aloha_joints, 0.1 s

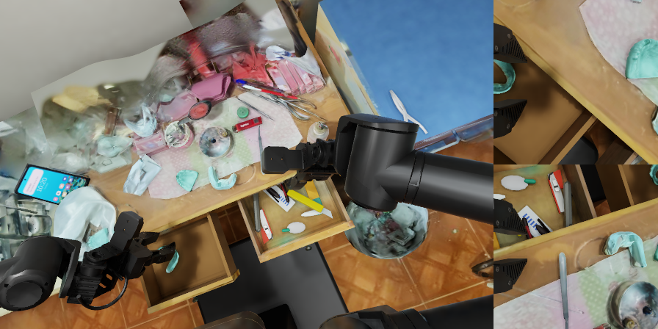R joints 95 -82 -75 -144 -45 48 32, 272 -269 43, 8 34 -94, 94 -33 -4, 32. L joints 67 128 43 -142 125 34 46, 231 126 26, 10 -11 -99, -75 -66 0, 48. Camera 178 -237 769, 22 9 -97, -36 -92 -16
[1.175, 2.242, 0.751, -2.471, 2.175, 0.592, 0.800, 0.45, 1.666, -1.430, -1.303, -2.515, -0.779, 0.838, 0.560, 0.30]

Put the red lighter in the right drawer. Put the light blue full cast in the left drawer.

[1.177, 2.266, 0.772, -2.449, 2.186, 0.578, 0.794, 0.45, 1.676, -1.431, -1.302, -2.475, -0.717, 0.759, 0.628, 0.31]
